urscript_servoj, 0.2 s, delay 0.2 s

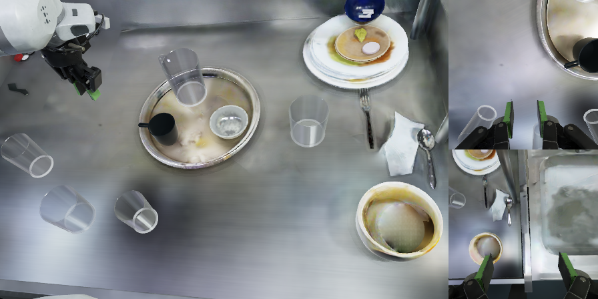R joints -3 -64 -7 -160 -3 125 -7, 346 -361 404, 49 0 -87, 1 -100 0, 87. L joints 15 8 2 -125 5 139 35, 551 485 187, 9 9 -99, -35 -93 -11, 35. Camera 0 -1 721, 57 21 -79, 13 -98 -17
servoj([-0.0596, -1.1134, -0.1216, -2.7944, -0.0524, 2.1789, -0.1171]) # right
rq_move(1) # right
servoj([0.2682, 0.1449, 0.0271, -2.1793, 0.0890, 2.4253, 0.6132]) # left
rq_move(154) # left

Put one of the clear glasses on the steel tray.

rq_move(0) # right
servoj([0.4291, 0.1214, 0.1349, -2.3125, -0.0356, 2.5600, 0.8918]) # left
